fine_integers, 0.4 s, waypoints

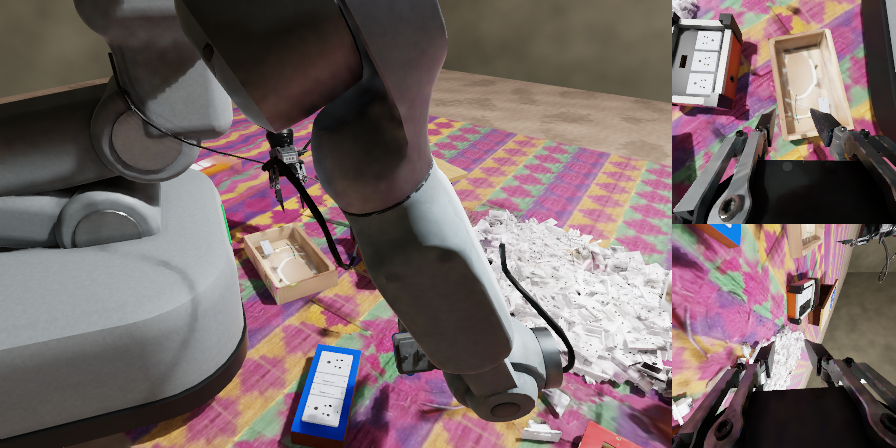R 344 -326 170, 37 78 -51, 4 54 84, 43. L 214 172 122, 2 -53 -85, -100 -1 -1, 48. Camera -5 -793 663, 28 81 -51, 95 -32 0
34393,-32596,17000,3052,24729,13405,4347,21417,17208,12205,19174,-19108,5578,4792

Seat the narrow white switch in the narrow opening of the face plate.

34392,-32596,17000,3054,24739,13397,4362,15855,18619,10969,19128,-18579,6103,4280
